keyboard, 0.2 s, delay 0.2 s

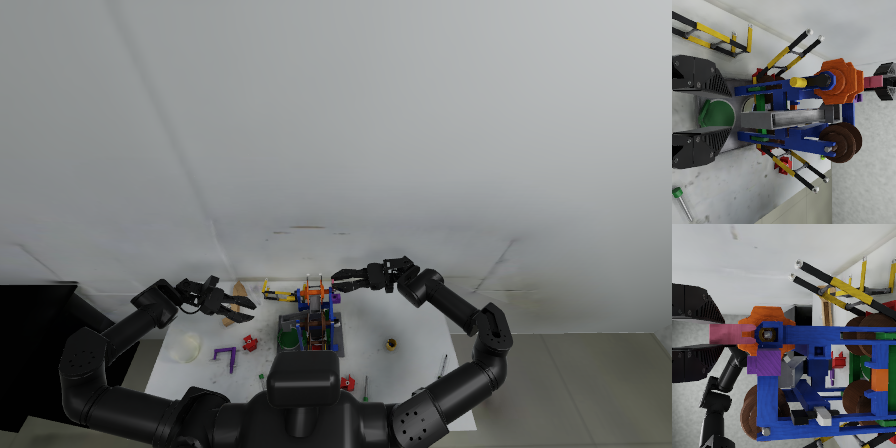R 16 898 529, -98 17 -7, 7 1 -100, 23. L -293 1016 466, 82 57 -1, -2 0 -100, 34. Camera 1232, 2 74 67, 100 -2 0

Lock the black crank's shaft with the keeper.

R> f5 x23 L> x1
